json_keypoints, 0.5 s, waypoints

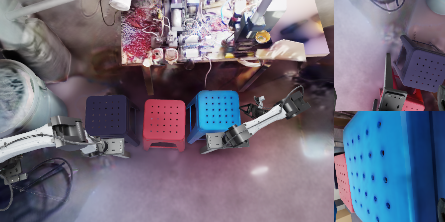R 211 -515 -233, 39 71 -59, -12 -59 -80, 98. L -66 556 235, -3 12 -99, 97 26 0, 98. Camera -117 11 1087, 26 -2 -97, -6 -100 1
{"right": {"points": [164.6, -600.2, -162.9, 218.6, -480.1, -186.1, 204.0, -549.8, -280.4]}, "left": {"points": [-61.9, 541.5, 353.6, -8.7, 571.0, 234.5, -122.9, 540.4, 234.5]}}

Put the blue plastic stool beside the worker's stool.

{"right": {"points": [165.1, -591.1, -238.5, 228.1, -473.3, -244.0, 207.9, -526.5, -347.5]}}
